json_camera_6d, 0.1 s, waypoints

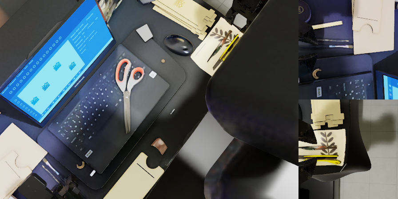R 278 -231 963, 0 21 98, 79 60 -13, 32. L -256 253 908, -29 -11 95, 69 -72 13, 21. Camera 1007, 0 -20 -98
{"right": {"position": [0.278, -0.231, 0.963], "rotation": [0.613, -0.772, 0.167, 0.790, 0.600, -0.129], "gripper": 0.032}, "left": {"position": [-0.256, 0.253, 0.908], "rotation": [-0.667, -0.690, -0.280, 0.686, -0.716, 0.129], "gripper": 0.021}}

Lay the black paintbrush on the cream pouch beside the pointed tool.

{"right": {"position": [0.276, -0.234, 0.962], "rotation": [0.603, -0.782, 0.157, 0.798, 0.590, -0.121], "gripper": 0.032}, "left": {"position": [-0.268, 0.252, 0.936], "rotation": [-0.703, -0.679, -0.211, 0.662, -0.734, 0.154], "gripper": 0.020}}
